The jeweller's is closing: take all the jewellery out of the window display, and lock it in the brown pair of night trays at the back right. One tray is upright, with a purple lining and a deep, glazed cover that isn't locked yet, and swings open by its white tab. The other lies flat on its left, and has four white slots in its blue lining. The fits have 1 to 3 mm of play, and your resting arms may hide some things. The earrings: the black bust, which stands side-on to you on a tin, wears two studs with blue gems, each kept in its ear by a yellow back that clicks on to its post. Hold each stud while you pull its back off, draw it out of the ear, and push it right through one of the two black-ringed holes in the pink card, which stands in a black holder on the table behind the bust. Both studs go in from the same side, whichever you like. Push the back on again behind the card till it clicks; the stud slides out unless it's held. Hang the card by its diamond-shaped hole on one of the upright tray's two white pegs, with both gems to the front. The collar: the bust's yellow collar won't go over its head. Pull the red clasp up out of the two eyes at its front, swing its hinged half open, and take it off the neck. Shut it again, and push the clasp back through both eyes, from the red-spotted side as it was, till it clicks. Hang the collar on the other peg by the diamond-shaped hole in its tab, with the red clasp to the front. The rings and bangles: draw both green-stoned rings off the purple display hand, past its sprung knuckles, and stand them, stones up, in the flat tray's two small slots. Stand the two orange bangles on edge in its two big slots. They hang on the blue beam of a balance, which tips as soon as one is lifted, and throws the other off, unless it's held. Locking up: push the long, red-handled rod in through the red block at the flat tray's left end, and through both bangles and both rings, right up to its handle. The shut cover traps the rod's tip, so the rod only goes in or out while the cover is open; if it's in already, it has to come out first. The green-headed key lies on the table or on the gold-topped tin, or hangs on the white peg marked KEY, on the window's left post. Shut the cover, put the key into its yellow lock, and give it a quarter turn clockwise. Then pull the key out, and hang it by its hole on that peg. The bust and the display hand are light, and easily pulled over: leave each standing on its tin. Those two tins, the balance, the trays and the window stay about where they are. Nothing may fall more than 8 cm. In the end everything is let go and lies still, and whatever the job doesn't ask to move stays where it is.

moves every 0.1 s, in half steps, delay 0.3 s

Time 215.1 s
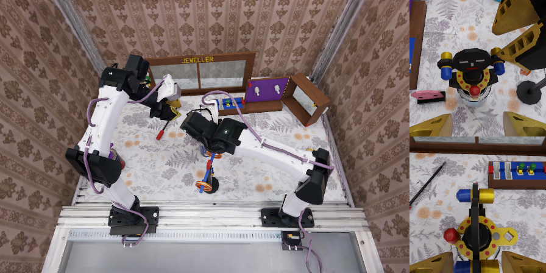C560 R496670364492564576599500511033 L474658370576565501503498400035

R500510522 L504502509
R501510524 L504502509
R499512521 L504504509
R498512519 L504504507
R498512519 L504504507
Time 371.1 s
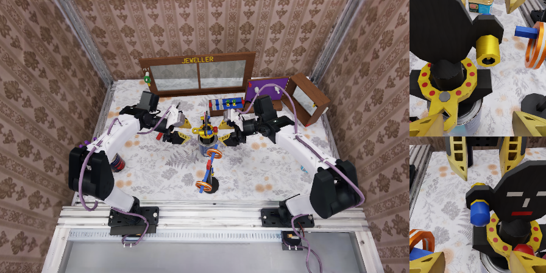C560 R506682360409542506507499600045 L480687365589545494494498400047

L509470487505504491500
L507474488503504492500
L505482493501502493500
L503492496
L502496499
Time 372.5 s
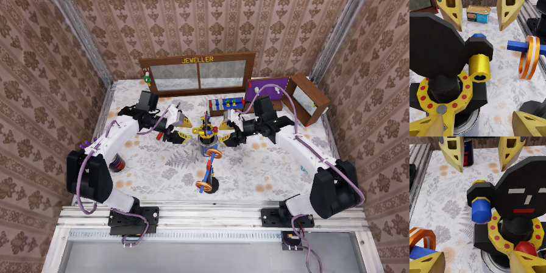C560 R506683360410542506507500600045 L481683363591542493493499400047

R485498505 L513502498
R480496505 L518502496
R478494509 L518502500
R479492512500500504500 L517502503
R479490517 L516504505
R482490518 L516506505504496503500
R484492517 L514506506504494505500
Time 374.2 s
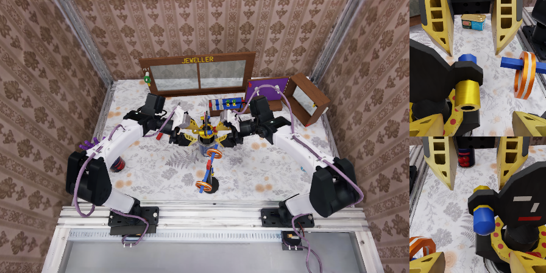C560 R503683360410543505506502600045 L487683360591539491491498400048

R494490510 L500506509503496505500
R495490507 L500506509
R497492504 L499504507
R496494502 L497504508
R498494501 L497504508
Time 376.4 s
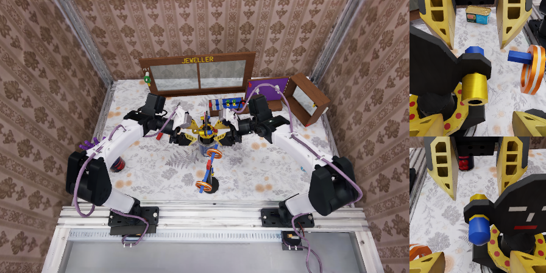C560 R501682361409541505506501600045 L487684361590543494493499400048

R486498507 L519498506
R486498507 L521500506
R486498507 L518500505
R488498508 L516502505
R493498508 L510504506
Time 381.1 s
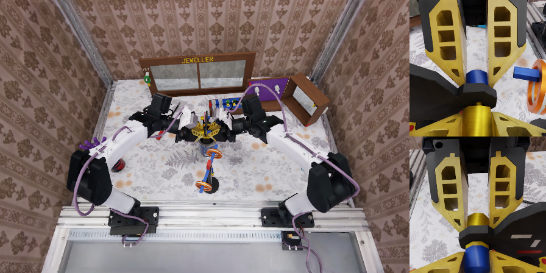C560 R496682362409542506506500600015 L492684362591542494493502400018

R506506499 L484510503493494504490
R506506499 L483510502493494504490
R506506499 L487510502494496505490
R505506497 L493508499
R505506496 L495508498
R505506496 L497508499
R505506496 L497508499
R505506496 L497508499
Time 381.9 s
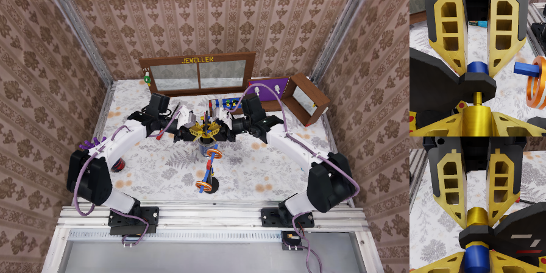C560 R496682362409542507507500600015 L491684362591542494494499400018

R505506496 L497508499
R505506496 L497508499
R505506496 L497508499
R505506496 L498506501
R503506496 L498506501
R504504498 L498506501
R504504498 L498506501
R504504498 L498506501
R504504498 L498506501
R504504498 L498504501
R501502497 L496504500
R499500498500500500490 L494504501
R496500497501498502490 L487504502500500500490
R494498496 L483504502
R494498496 L483504502
R496500495 L485502501
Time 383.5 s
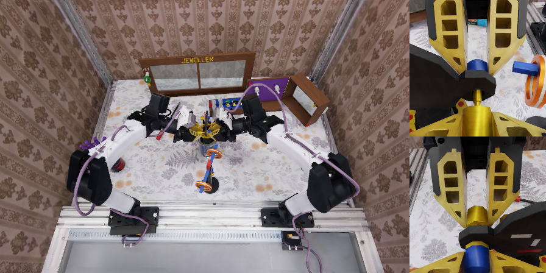C560 R496682362410542506507500600015 L490684362590542494494499400018

R496500495 L491492495503506492490
R496500495 L496488493504508489490
R494500496 L498484492503508487490
R494500496 L504482489502510486490
R494500496 L505482488502510486490
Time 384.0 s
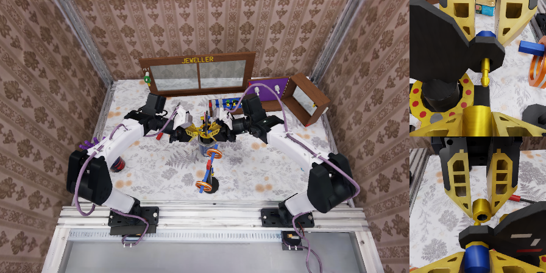C560 R497682362410542506507500600015 L486687363588547497498497400018

R494500496 L510480488502510486490
R494500496 L512480488502510486490
R496500497 L512478488502510486490
L512478488502510486490
L513478489501510484490
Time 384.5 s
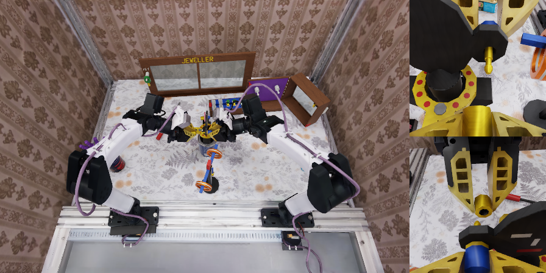C560 R497682362410542506507500600015 L484688364588548498499497400018

L513478489501510484490
L513478489501510484490
L513478489501510484490
L513478489501510484490
L513478489501510484490
L513478489501510484490
L513478489502508486490
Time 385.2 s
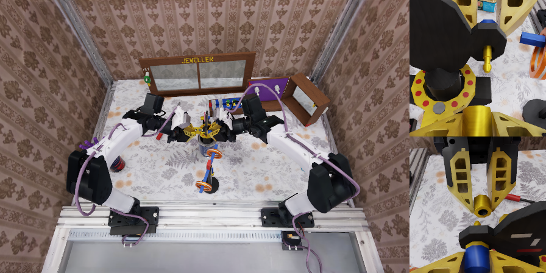C560 R497682362410542507507500600015 L484688364588548497498497400018

L512482492503508487490
L509486496504506489490
L509486496505504491490
L508488498505504491490
L508486498503504492490
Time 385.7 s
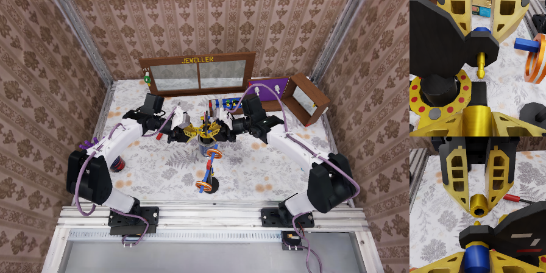C560 R496682362410542507507500600015 L484687363589545495496496400018

L508486498503504492490
L508486498505504491490
L508486498504504494490
L508486498504504494490
L508486498504504494490
L508486498504504494490
L508486498504504494490
L505478506504504494490
L500470513505502496490
L494448529
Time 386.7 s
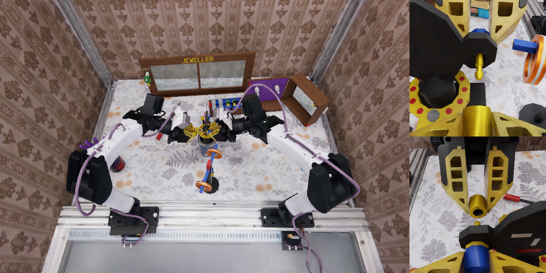C560 R496682362410542507507500600015 L485687362590544494496496400018

L487430537
L488418535
L493416521
L502420508492504502490
L506422504492504502490
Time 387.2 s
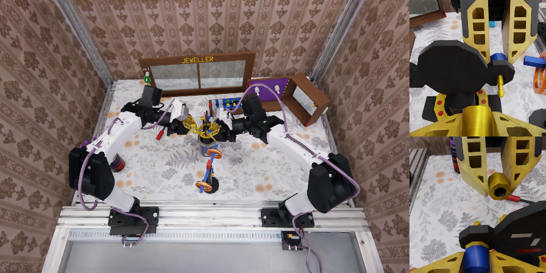C560 R496682362410542507507500600015 L485678369591542496495502400018

L522446496489504501490
L540466487487502502490
L558490483486502503490
L569498486487500504490
L554498500495496503490
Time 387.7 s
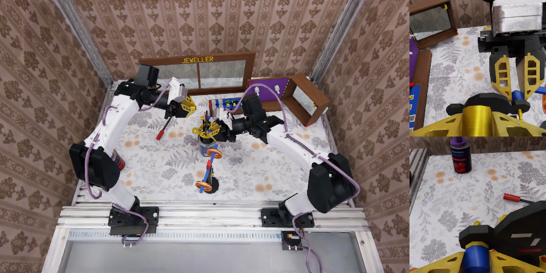C560 R496682362410542507507500600015 L486661374591540497494506400018

L542506513500492504490
L533510517504490503490
L530520516502490504490
L524524513500492504490
L515526513500492504490
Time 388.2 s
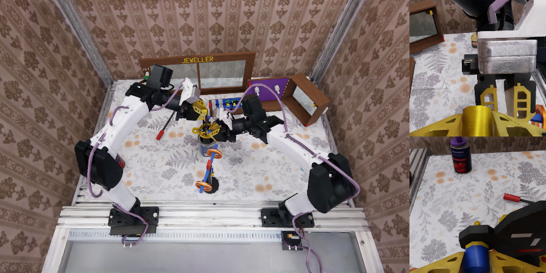C560 R496682362409542507507500600015 L497661370591540490490499401018

L512524514502492504490
L511528513503494505490
L510528511503494505490
L509520509502494504490
L506524508502494504490
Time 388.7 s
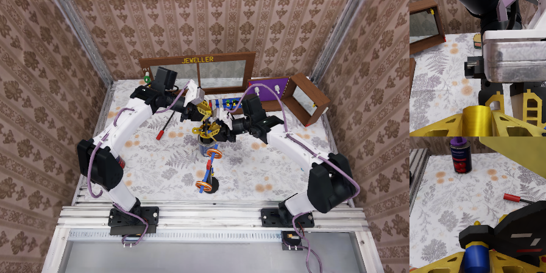C560 R496682362409542507507500600015 L500664370591540491491499400018

L506522508502494504490
L506516508502494504490
L505510506503494505490
L505506506504494505490
L505506506503494505490
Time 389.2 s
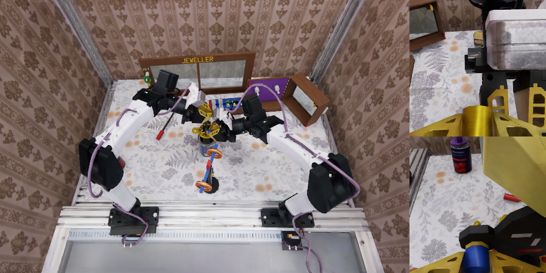C560 R496682362409542507507500600015 L500667371591540491491499400018

L505506506502494504490
L503506505502494504490
L503506505502496504490
L504506505502496504490
L504506505502496504490
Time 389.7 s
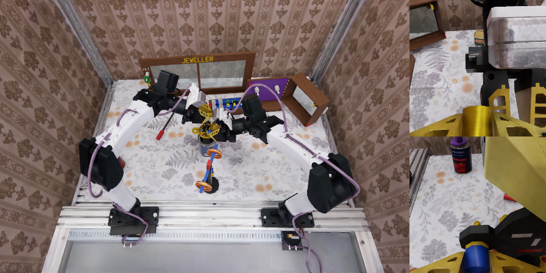C560 R496682362409542506507500600015 L501667371591540492491499400018

L504506505502496504490
L503506505502496504490
L503506505502496504490
L504506505502496504490
L503506505502494504490
L503506505502494504490
L504506505502496504490
L503506505502496504490
L503506505502496504490
L504506505502496504490
L504506505502496504490
L504506505502496504490
L503506505502496504490
L503506505502496504490
L504506505502496504490
L504506505502494504490
L503508505502494504490
L503510505502494504490
L503516505501494506490
L503518505501494506490
L500528504498492510490
L497538504495490513490
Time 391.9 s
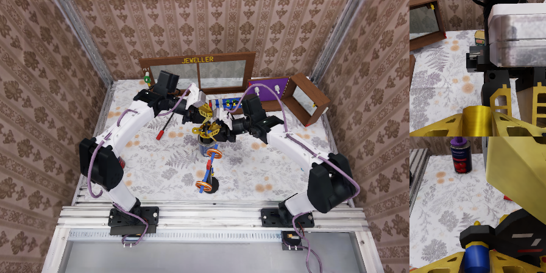C560 R496682362409542506507500600015 L501668371591540492491499400018

L497536504495490513490
L497536504494490514490
L495540503493490517490
L494546501489490519490
L492552502488488521490
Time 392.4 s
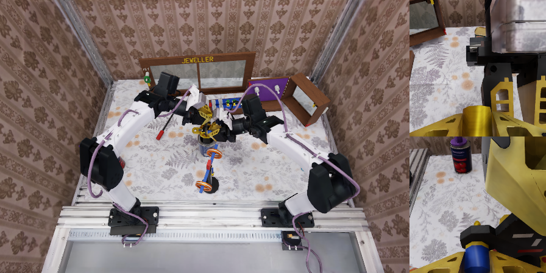C560 R496682362409542506507500600015 L500670371591541492492498400018

L492552502488488521490
L489558501486488522490
L489562501486488525490
L489562501485488523490
L489560501485488523490
L489560501485488523490
L489560501485488523490
L489560501485488523490
L489560501485488523490
L489560501486488522490
L489560501486488522490
R501498506503500501490 L489560501486488522490
R501496511504502500490 L489560501486488522490
R501496511 L489560501486488522490
R501496511 L489560501485488523490
R501496511 L489560501485488523490
R501496511 L489558501485488523490
R501496511 L489560501485488523490
R501496511 L489560501485488523490
R500496509 L489560501485488523490
R499496507 L489560501485488523490
R499496507 L489560501485488523490
R499496507 L489558501485488523490
R499496507 L489558501485488523490
R499496507 L489558501485488523490
R499496507 L489558501485488523490
R500496504 L491560500485488523490
R500496504 L490558498485488523490
R500496504 L489560501485488523490
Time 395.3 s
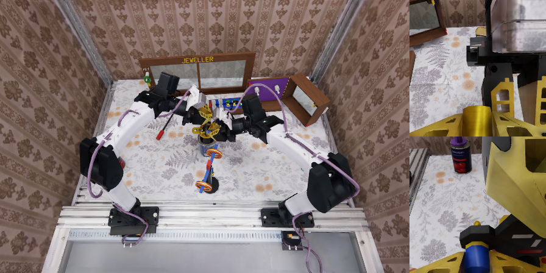C560 R496682362409542506507500600015 L500670371591541493492499400018

R500496504 L488558499485488523490
R500496504 L490558498485488523490
R501496502 L490560498485488523490
R501496502 L488560499485488523490
R501496502 L490560498485488523490
R501496502 L490560498485488523490
R501496502 L488560499485488523490
R501496502 L490560498485488523490
R501496502 L490558498485490523490
R504496503 L490560498485488523490
R506496504 L490558498485488523490
R513498503501500502490 L490558498485488523490
R517498503 L490560498485490523490
R523498502500498504490 L488558499485490523490
R500500500500500500490 L488558499485490523490
R500500500 L488558499485490523490
L490560498485490523490
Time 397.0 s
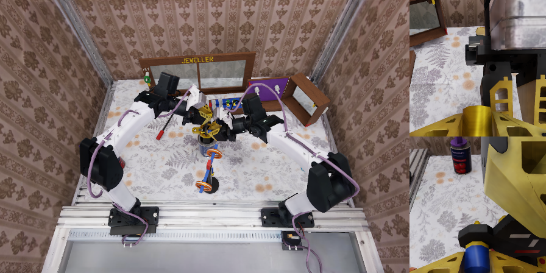C560 R497682362409541506506499600015 L500670372591541493493499400018

L490558498485490523490
R498500496498500501490 L488560499485490523490
R497500490498498501490 L488558499485490523490
R498500492 L490558498485490523490
R499500494 L490558498485490523490
R499500494 L490558498485490523490
R499500494 L488558499485490523490
R499500494 L488558499485490523490
R499500494 L488558499485490523490
R499500494 L490558498485490523490
R499502494 L490558498485490523490
R499500494 L488558499485490523490
R499500494 L488558499485490523490
R499502494 L488558499485490523490
R499502494 L490558498485490523490
R499500494 L490558498485490523490
R499500494 L488558499485490523490
R499502494 L488558499485490523490
R499502494 L488558499485490523490
R499500494 L488558499485490523490
R499500494 L488558499485490523490
R499500494 L488558499485490523490
R499500494 L488560499485490523490
R499500494 L488558499485490523490
R499502494 L488558499485490523490
R500500496 L488558499485490523490
L488558499485490523490
L488558499485490523490
R504502498 L488558499485490523490
R505502497 L488558499485490523490
R512502497496498502490 L488560499485490523490
R516502497 L488558499485490523490
R520502495497494504490 L488558499485490523490
R523502493495492504490 L488558499485490523490
R524502490495492504490 L488558499485490523490
R524504490495492504490 L488558499485490523490
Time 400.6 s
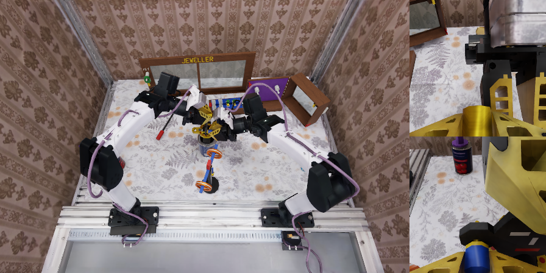C560 R497682362409541505505499600015 L500670372591541493493499400018

R524504490495492503490 L488558499485490523490
R525504488495492503490 L488558499485490523490
R526504489495494503490 L488558499485490523490
R523504489495494503490 L488558499485490523490
R519504489495494503490 L488558499485490523490
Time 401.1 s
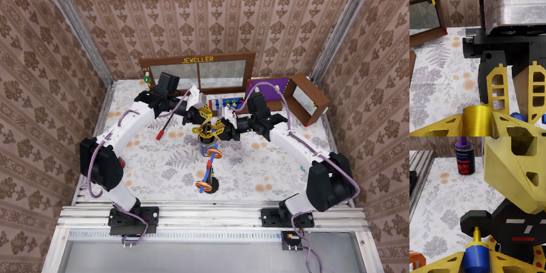C560 R501682362408539503503499600015 L500670372591541493493499400018

R515502486493492504490 L488558499485490523490
R513502485493492504490 L488558499485490523490
R509500487493494504490 L488558499485490523490
R507500488495494503490 L488558499485490523490
R505500488495494503490 L488560499485490523490
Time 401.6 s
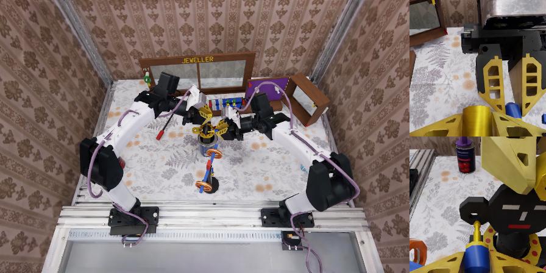C560 R503682362408539502502499600015 L500670372591541493493499400018

R505500488495496503490 L488558499485490523490
R505500488493496504490 L488560499485490523490
R506500490493496504490 L488560499485490523490
R506500490493496504490 L488558499485490523490
R505500488493496504490 L488558499485490523490
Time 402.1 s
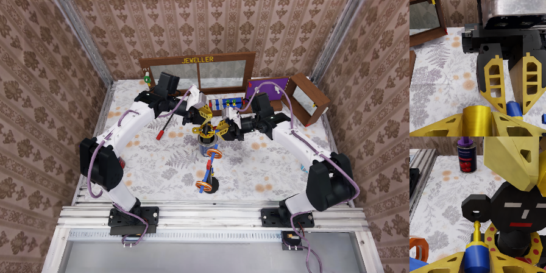C560 R503682362408539502502499600015 L500670372591541493493499400018

R506500490493496504490 L488560499485490523490
R506500490493496504490 L488560499485490523490
R506500490493496504490 L488560499485490523490
R506500490493496504490 L488558499485488523490
R506500490493496504490 L488558499485490523490
R505502491495496503490 L488558499485490523490
R503502492 L488558499485490523490
R501502493 L488558499485490523490
R502504495 L488558499485490523490
R501504497 L488560499485490523490
R501504497 L488558499485490523490
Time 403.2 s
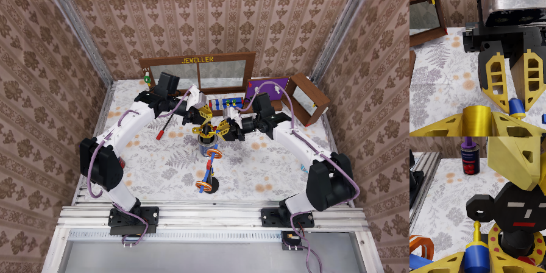C560 R504682361407537500500501600015 L500670372591541493493499400018

R501504497 L488558499485488523490
R501504497 L488558499485490523490
R501504497 L488558499485490523490
R501504497 L488558499485490523490
R502504499 L488558499485490523490
R510504497 L491550500488490521490
R517504498 L493544499489490519490
R537498517 L496524500493492512490
R553492534 L500504500497494508490
R555486558 L496488502500496504490
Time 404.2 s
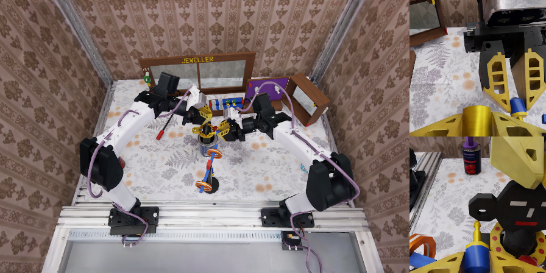C560 R505682361407537499500501600015 L500670372591541493493499400018

R547488568 L492474506502496504490
R538498559498494501490 L488462508504496500490
R524520553496492502490 L470454511504496500490
R513538554496492502490 L452450510506498499490
R504538540496494502490 L452452510506498499490
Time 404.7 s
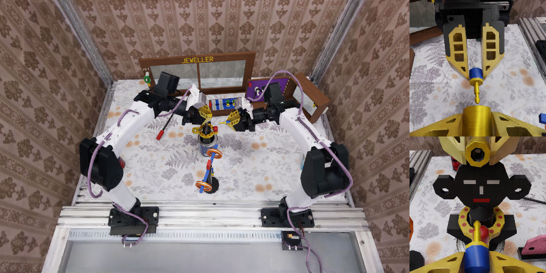C560 R515680372407537503503500600015 L500669371590542492493497400018

R494550538 L447482510
R485554538 L444512508504502498490
R479562544502496504490 L438526510
R474574551 L443546515502502499490
R471580550 L454556516502504499490
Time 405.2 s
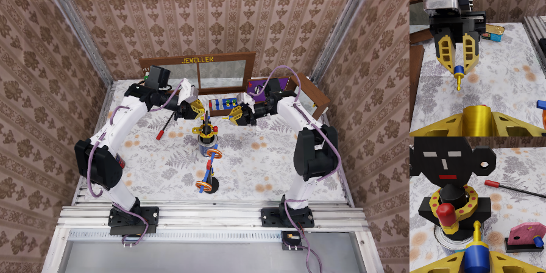C560 R518687381407537500500502600015 L492665374590544496496499400018

R467578547 L461560517
R463580543 L468564520502504499490
R462584541500498504490 L471560523
R462588541 L477558525506502499490
R470570530 L486538520507502496490
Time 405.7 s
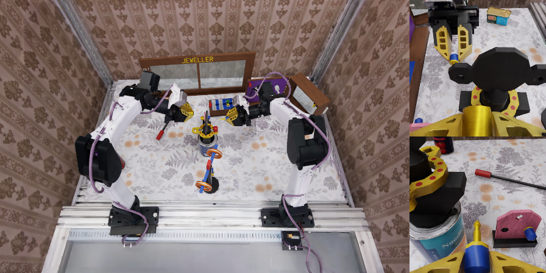C560 R514702390407537499499500600015 L481678380589546497498498400018

R469572528 L486540527510502497490
R465572528 L486548536512502497490
R460586531499498503490 L483562542510500497490
R462578527 L484574544508498498490
R469560527 L486572545511498499490
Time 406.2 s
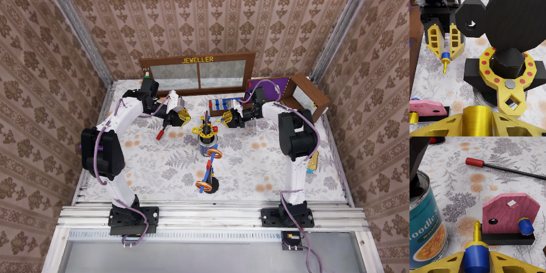C560 R510714396407536499499500600015 L478689382588548496498496400018

R474538528 L489568546513500500490
R479518526505500502490 L493570548513498500490
R483514520 L495574549512498501490
R484512512 L495564545512498501490
R485514510 L506558544513498503490
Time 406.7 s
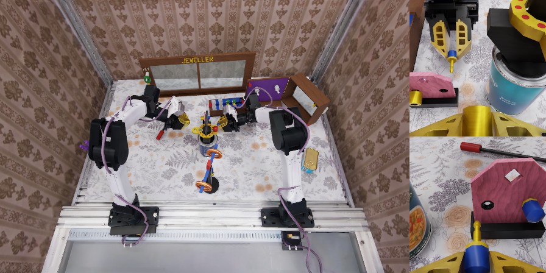C560 R506726399406535498498501600015 L475706389587548497499495400018

R487514509 L513548540513498503490
R486514507 L519542538513498503490
R487516509 L519536535510496502490
R486516507 L523528529508498503490
R486516507 L521520525508498503490
